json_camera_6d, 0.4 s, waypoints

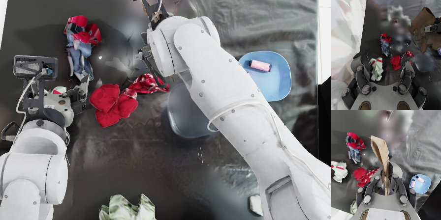R -11 -170 1028, -18 -28 94, 94 -34 8, 10. L -197 -62 950, 4 -69 72, 100 4 -1, 83. Camera 1129, 0 -23 -97
{"right": {"position": [-0.011, -0.170, 1.028], "rotation": [-0.298, -0.898, -0.323, 0.938, -0.339, 0.078], "gripper": 0.010}, "left": {"position": [-0.197, -0.062, 0.950], "rotation": [0.025, -0.724, -0.690, 0.999, 0.044, -0.009], "gripper": 0.083}}

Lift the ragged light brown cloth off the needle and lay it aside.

{"right": {"position": [0.016, -0.159, 1.110], "rotation": [-0.276, -0.911, -0.306, 0.946, -0.314, 0.080], "gripper": 0.000}, "left": {"position": [-0.197, -0.061, 0.950], "rotation": [0.025, -0.724, -0.689, 0.999, 0.044, -0.010], "gripper": 0.084}}
